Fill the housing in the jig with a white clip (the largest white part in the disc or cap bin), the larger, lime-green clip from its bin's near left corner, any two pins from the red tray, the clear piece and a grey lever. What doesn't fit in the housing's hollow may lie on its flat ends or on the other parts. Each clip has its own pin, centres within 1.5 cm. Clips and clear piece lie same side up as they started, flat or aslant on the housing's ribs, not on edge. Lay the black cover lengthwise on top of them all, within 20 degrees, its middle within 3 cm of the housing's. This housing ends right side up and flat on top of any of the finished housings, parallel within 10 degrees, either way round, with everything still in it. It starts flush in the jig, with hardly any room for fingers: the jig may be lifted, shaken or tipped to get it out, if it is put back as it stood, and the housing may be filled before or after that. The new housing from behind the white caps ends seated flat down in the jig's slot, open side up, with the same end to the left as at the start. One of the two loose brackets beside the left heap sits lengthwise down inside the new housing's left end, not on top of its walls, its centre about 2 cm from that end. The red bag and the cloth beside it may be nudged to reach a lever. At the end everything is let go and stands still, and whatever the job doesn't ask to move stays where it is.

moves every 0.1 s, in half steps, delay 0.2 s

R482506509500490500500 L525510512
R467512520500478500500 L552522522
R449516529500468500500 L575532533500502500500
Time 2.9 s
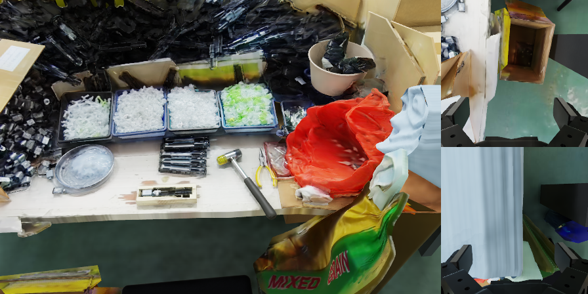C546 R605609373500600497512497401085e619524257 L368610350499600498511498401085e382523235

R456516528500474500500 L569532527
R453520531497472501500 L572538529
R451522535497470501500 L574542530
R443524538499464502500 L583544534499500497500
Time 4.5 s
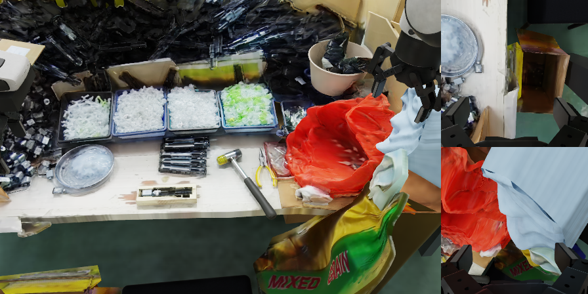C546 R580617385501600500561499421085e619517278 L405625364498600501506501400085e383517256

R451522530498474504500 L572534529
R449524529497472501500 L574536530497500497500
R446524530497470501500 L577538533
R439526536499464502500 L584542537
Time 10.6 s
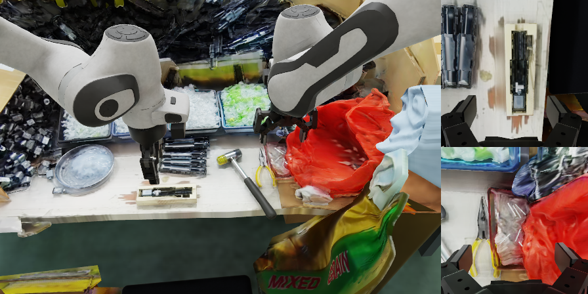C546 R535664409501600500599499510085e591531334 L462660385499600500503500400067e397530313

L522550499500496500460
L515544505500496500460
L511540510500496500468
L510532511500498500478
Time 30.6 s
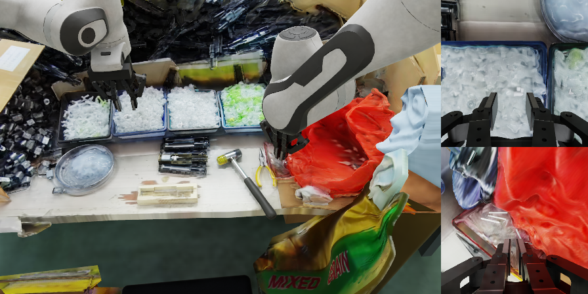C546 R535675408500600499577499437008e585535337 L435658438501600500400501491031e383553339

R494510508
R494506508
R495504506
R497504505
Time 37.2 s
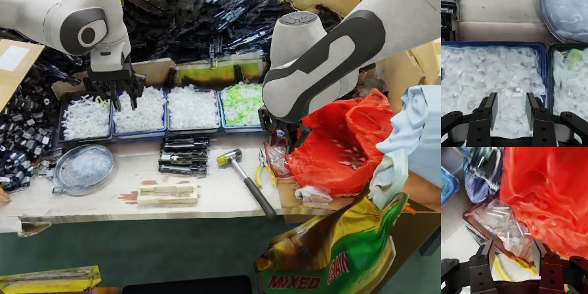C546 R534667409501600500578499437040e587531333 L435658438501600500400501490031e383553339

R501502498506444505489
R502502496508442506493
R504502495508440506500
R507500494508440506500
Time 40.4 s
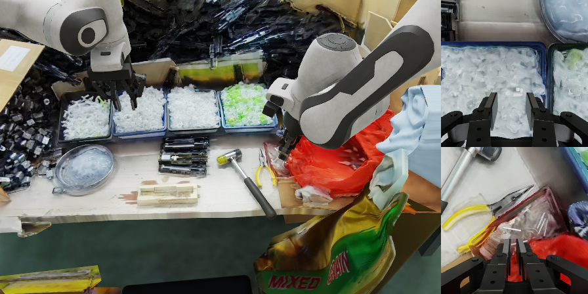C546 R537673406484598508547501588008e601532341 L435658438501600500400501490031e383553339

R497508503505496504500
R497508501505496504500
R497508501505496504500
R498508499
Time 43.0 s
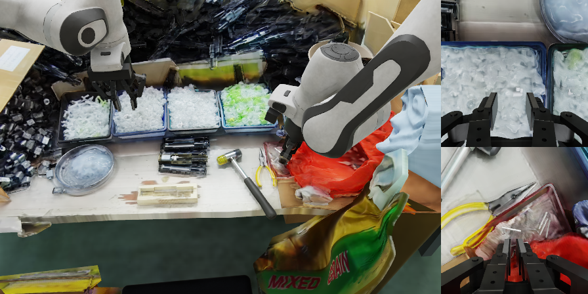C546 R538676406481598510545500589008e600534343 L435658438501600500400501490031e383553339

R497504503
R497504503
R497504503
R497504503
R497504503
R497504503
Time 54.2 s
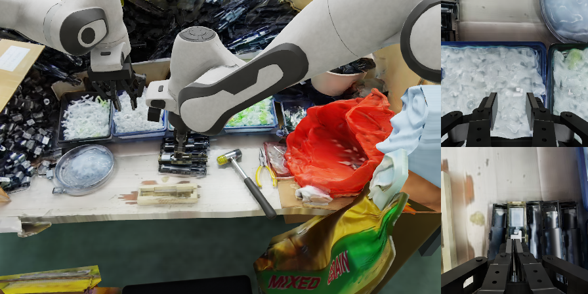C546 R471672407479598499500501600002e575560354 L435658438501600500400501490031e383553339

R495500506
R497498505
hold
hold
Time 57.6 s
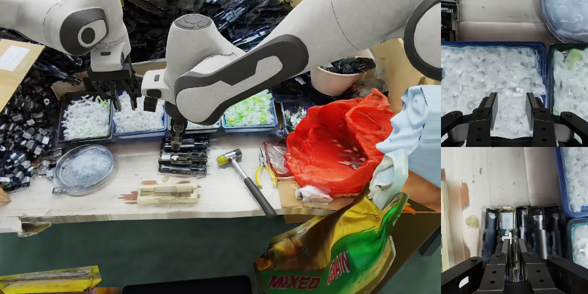C546 R470666410480598502500498600009e575558353 L435658438501600500400501490031e383553339

R561496487493554501500
R562500489495556502500
R564500490497556503500
R563498487497558503500
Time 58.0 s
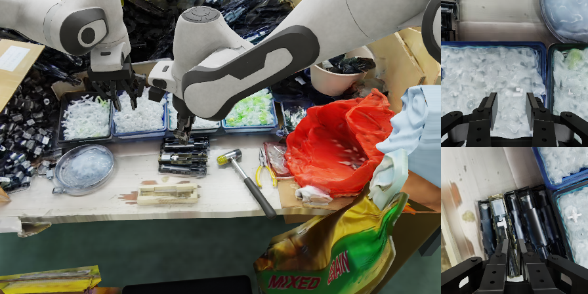C546 R476662411482598504526500597009e577552350 L435658438501600500400501490031e383553339

R564496486498558504500
R562494485498558504500
R562494485499558502500
R564494486497558503500
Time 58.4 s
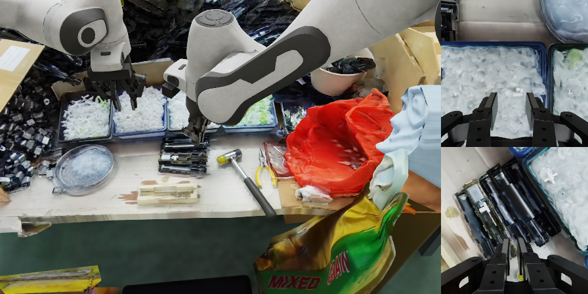C546 R484663411484598508551501586009e579547347 L435658438501600500400501490031e383553339

R564494486497558503500
R564496486498558504500
R563496487498558504500
R562498485498558504500
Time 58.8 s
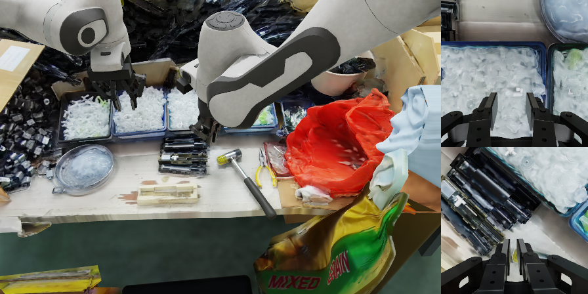C546 R492663412488599511573501568009e580543343 L435658438501600500400501490031e383553339

R560498484498558504500
R560498484497558505500
R560498486497558505500
R561498487497558505500
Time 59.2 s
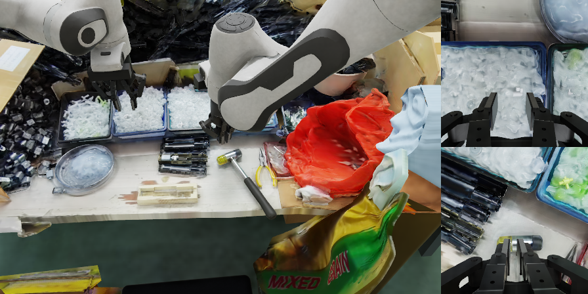C546 R500664412493599514589500545009e580540340 L435658438501600500400501490031e383553339

R561498487498558504500
R560500486498558504500
R560500484498558504500
R560500484497558505500
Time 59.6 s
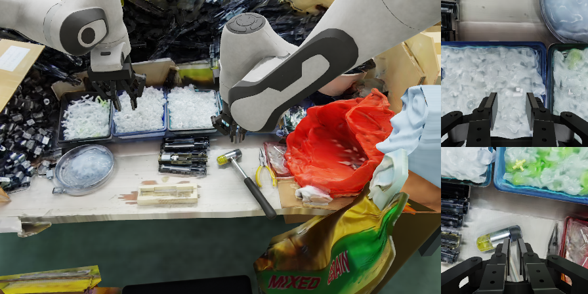C546 R508664413497599515598500518009e581537337 L435658438501600500400501490031e383553339

R561500482497558505500
R561500482496558505500
R561500482497558503500
R561500482497558503500
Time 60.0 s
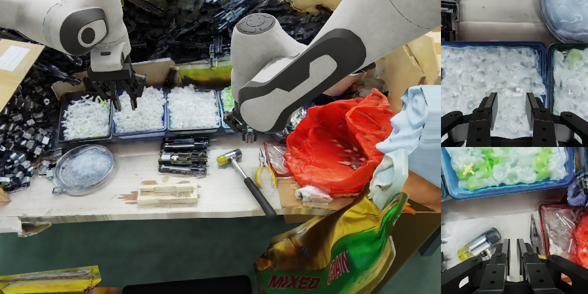C546 R516664413501599515600500490009e582535335 L435658438501600500400501490031e383553339

R561500482495558502500
R560500479495558502500
R558502480495558502500
R552506482495556502500
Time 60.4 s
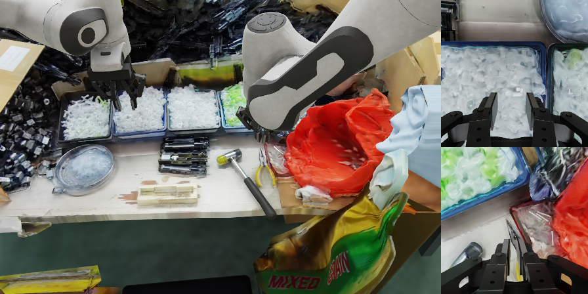C546 R524664414505599513593500463009e583534334 L435658438501600500400501490031e383553339

R542518482497540503500
R531528481497526503500
R523534480497514503500
R515536483498508504500
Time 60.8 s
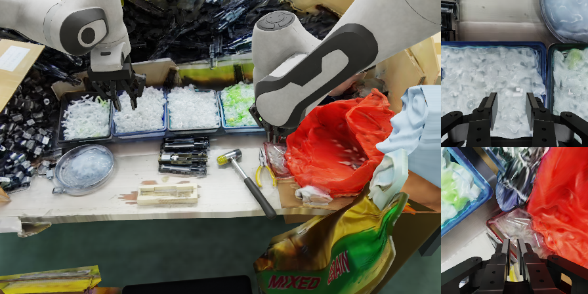C546 R531665414509599511582499443009e583533333 L435658438501600500400501490031e383553339

R509536486498506504500
R504530491500506504500
R503530493500506504500
R502530492500504504500
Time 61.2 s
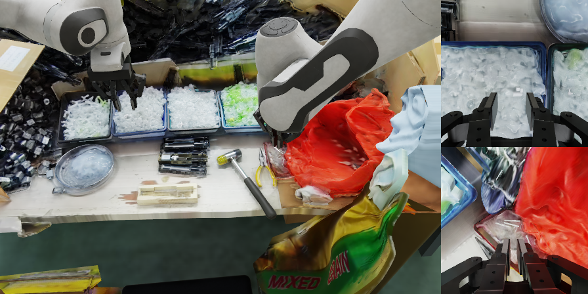C546 R533668413510599510580498440009e583534334 L435658438501600500400501490031e383553339

R502530492500504504500
R502532490502504505500
R502528492502504505500
R503522493502504505500
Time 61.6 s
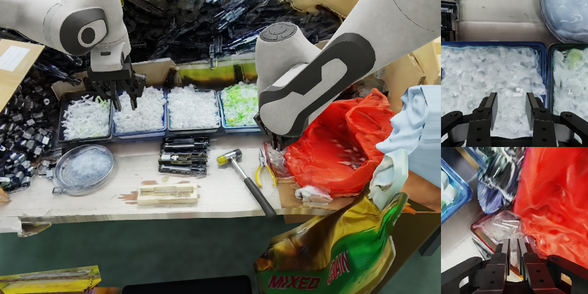C546 R533671413510599509580497440009e582535335 L435658438501600500400501490031e383553339

R503516493500504504500
R503512495
R503512495
R503512495
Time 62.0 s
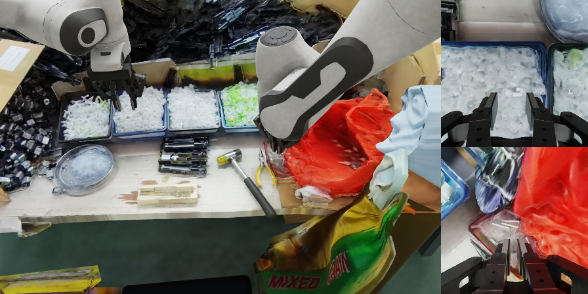C546 R533673412510599509580498440009e582535335 L435658438501600500400501490031e383553339

R503512495
R503510495
R502506496
hold
hold
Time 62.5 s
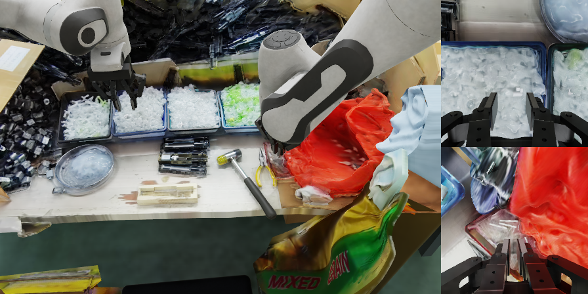C546 R534674412508599509579499438009e582536336 L435658438501600500400501490031e383553339

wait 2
R501488498
R502480496
R501472498500498500531
R500466500500498500531
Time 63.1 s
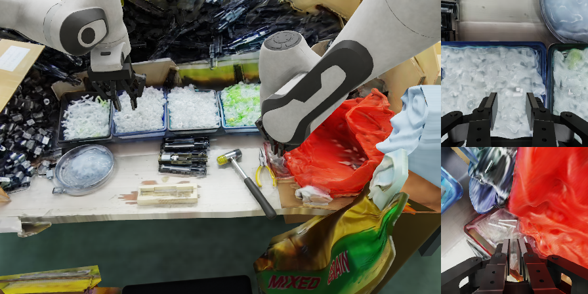C546 R534674412508599509579499438009e582535335 L435658438501600500400501490031e383553339

R501470498500498500527
R503478495498498499519
R505484494496498498510
R506488492
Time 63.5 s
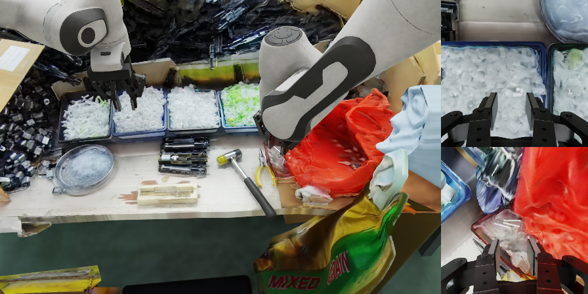C546 R533672413507599511579501438034e582535335 L435658438501600500400501490031e383553339

R507490490
R507490490
R506490492
R503490495
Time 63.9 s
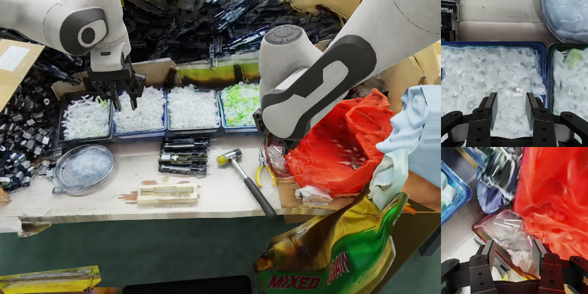C546 R533671413507599510578501438040e582534334 L435658438501600500400501490031e383553339

R502494496
R502498496
hold
hold
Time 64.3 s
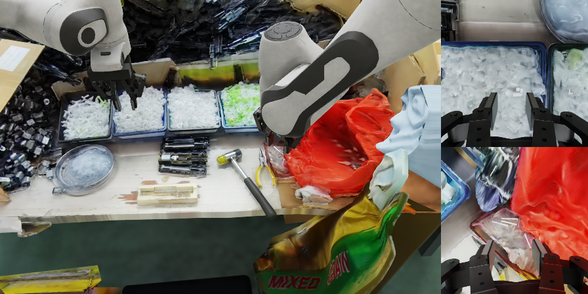C546 R533670412508599509579500439040e583534334 L435658438501600500400501490031e383553339

hold
hold
hold
hold
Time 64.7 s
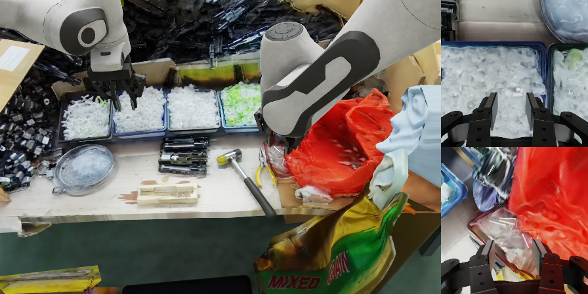C546 R534670411508599509579499439040e583533334 L435658438501600500400501490031e383553339

R498500504501484498500
R497498505500470496500
R497498507499456493490
R499498511498450490490
R500496513498448490493
R500496515499446488500
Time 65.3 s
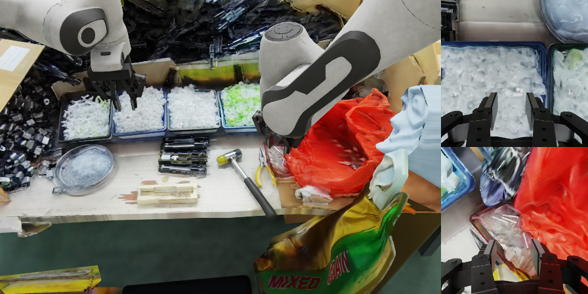C546 R533670411508599509587498451033e584533334 L435658438501600500400501490031e383553339

R499496517499446488493
R499496517499446488493
R499496517499444488500
R498498519499444488500
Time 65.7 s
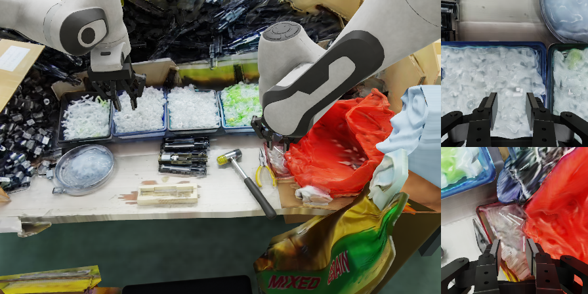C546 R533670411509599509596494473027e585533335 L435658438501600500400501490031e383553339

R498498519499444488493
R498500519499446488493
R498502519498446486500
R498502519498446486500
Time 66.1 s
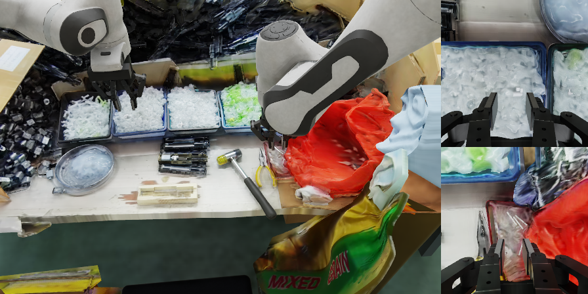C546 R533669412510599510600490501020e586533335 L435658438501600500400501490031e383553339

R497504521499446488493
R497506521499446488493
R497508521499444488495
R497510521499444488500
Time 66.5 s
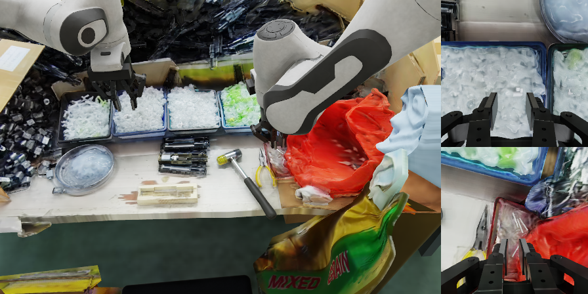C546 R533668412511599511594486531011e587533336 L435658438501600500400501490031e383553339

R498520523498458490500
R499530526499474493500
R500536529501484494500
R497536530503490495500
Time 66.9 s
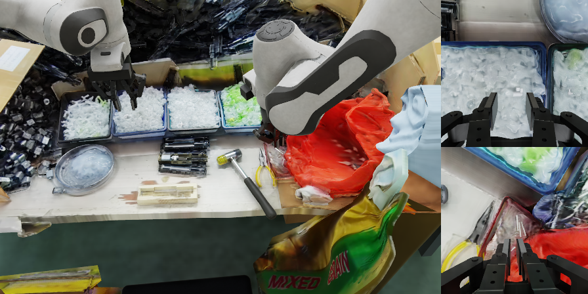C546 R534668413512598513583483553008e587534337 L435658438501600500400501490031e383553339

R496534529502492496500
R495532526503494497500
R495530526
R497532525
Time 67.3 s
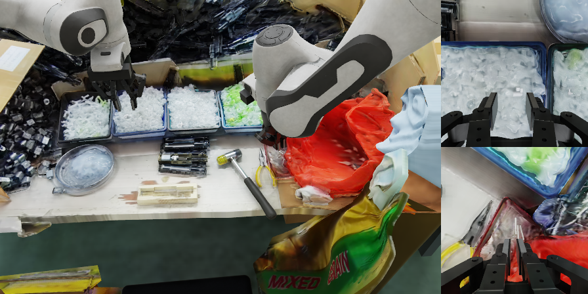C546 R534671414513598512580482557008e587535339 L435658438501600500400501490031e383553339

R495528524
R495524524
R495518524
R494516523
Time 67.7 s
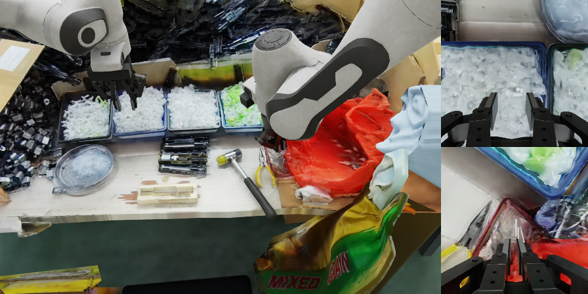C546 R535674414514598512579482558008e586537340 L435658438501600500400501490031e383553339

R495514520
R494510513
R495506506
hold
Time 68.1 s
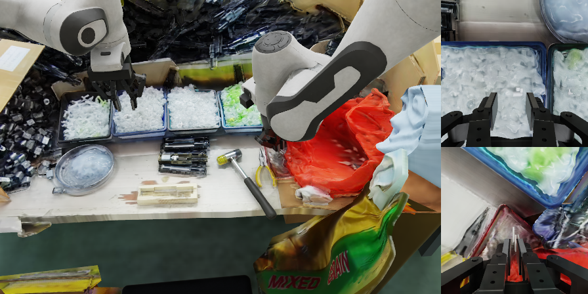C546 R535675416513598514578481559008e586538342 L435658438501600500400501490031e383553339

hold
R500496496
R500496496
R502496496
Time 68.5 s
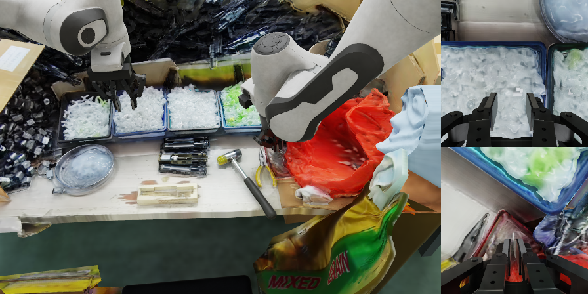C546 R534676417513598514579481559008e585539343 L435658438501600500400501490031e383553339

R503496497
R503496497
R503496497
R503496497
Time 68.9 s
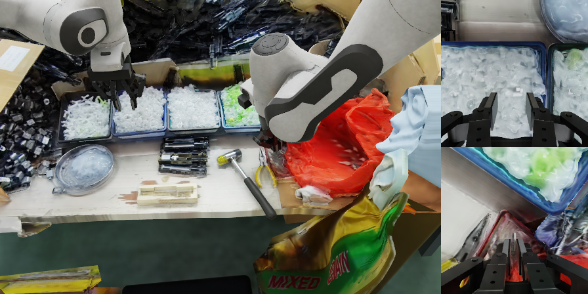C546 R534676417514598514579481558008e585539343 L435658438501600500400501490031e383553339

R503496497
R503498497
R503500499
R503502499
R503504499
R503506499
R503508499
R501510498
R501510498
R502512496
R502514496
R501516498
R501516498
R500516500
R500516500
R500516500
R500516500
R500516500
R500514500
R500514500
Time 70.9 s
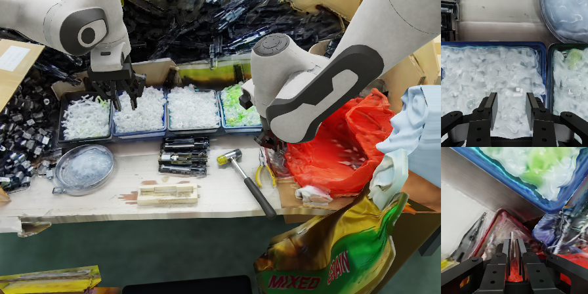C546 R535677417514598515579480558008e585539343 L435658438501600500400501490031e383553339

R503512499
R504510500
R504510500
R504510500
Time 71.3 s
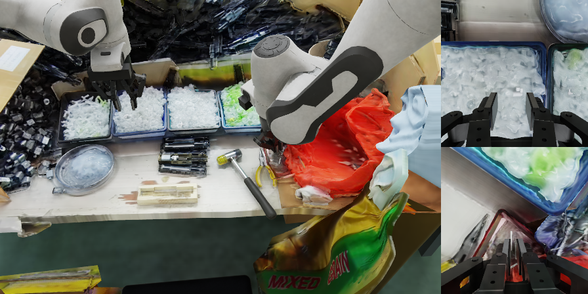C546 R534677417513598515579481559008e585540343 L435658438501600500400501490031e383553339

R504510500
R504510500
R504510500
R504510500
R504510500
R504510500
R504510500
R505508498
R503506497
R503504497
R503502497
R503502497
R503500497
R504498495
R504496495
R503490495
R503484493
R501474489498502499506
R497464488498500499506
R491452482498500499520
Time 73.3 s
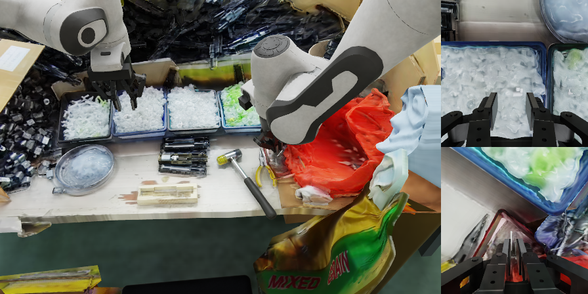C546 R534677417513598515579481558009e585539343 L435658438501600500400501490031e383553339

R483442479498500499516
R484446477498500499512
R488452479
R495460482
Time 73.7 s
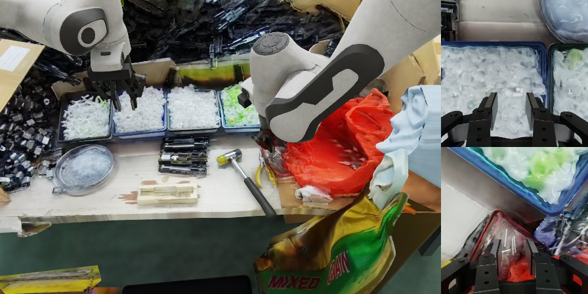C546 R533675417513598516579480559028e585539342 L435658438501600500400501490031e383553339

R499466482
R500470485
R500470485
R498472486
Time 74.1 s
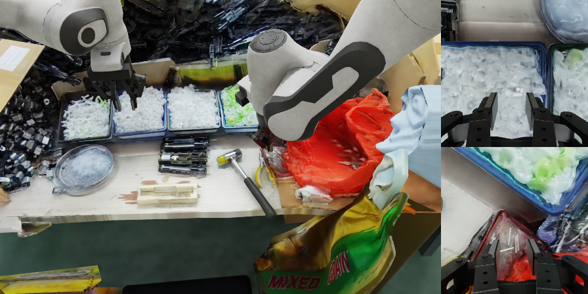C546 R532673417513598516578480559029e585538341 L435658438501600500400501490031e383553339

R498478490
R501488494
hold
R504504502
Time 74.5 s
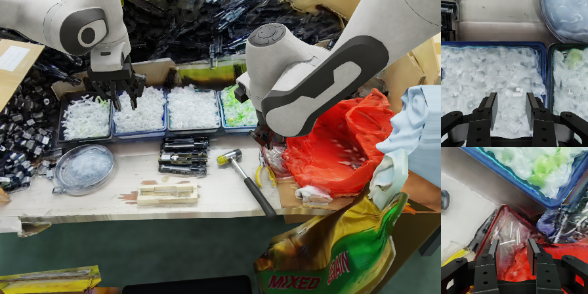C546 R532669415514598515579480558029e586536339 L435658438501600500400501490031e383553339

R503508503
R498506504
R496504505
R494504504
